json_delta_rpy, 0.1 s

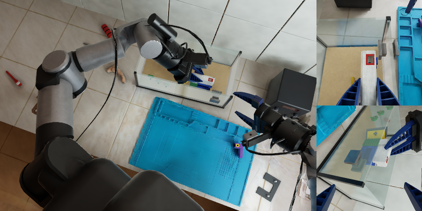R 498 -39 170, 8 88 -47, 14 46 88, 99. L 500 126 150, 29 -63 -72, -90 -43 0, 22. Camera 127 12 1055, 21 17 -96, 64 -77 0

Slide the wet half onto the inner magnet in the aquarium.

{"right": {"grip": 0.96}, "left": {"position": {"x": -0.9, "y": -0.5, "z": -0.1}, "grip": 0.00}}
